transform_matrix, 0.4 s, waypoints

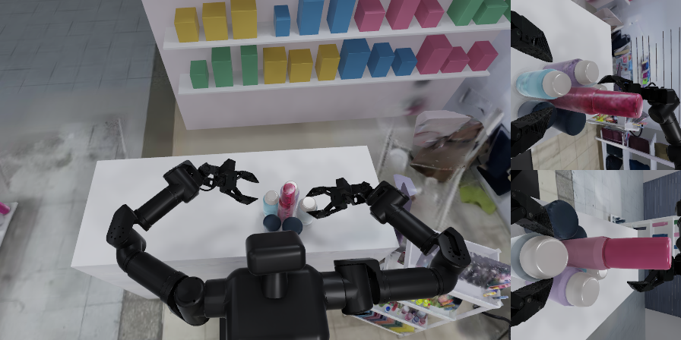R 377 -181 156, 10 85 -52, 99 -11 1, 68. L 428 14 208, -9 -85 -52, -99 11 0, 74. Camera -125 40 1302, 52 -1 -86, -6 -100 -2
right matrix: 0.047 0.994 0.097 0.377 0.520 -0.107 0.847 -0.181 0.853 0.011 -0.522 0.156; gripper: 0.068
left matrix: -0.052 -0.994 -0.092 0.428 -0.520 0.105 -0.848 0.014 0.853 0.004 -0.523 0.208; gripper: 0.074

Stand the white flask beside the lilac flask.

right matrix: 0.050 0.995 0.092 0.373 0.522 -0.105 0.847 -0.174 0.852 0.006 -0.524 0.149; gripper: 0.028
left matrix: -0.051 -0.994 -0.092 0.428 -0.520 0.105 -0.848 0.014 0.853 0.004 -0.523 0.208
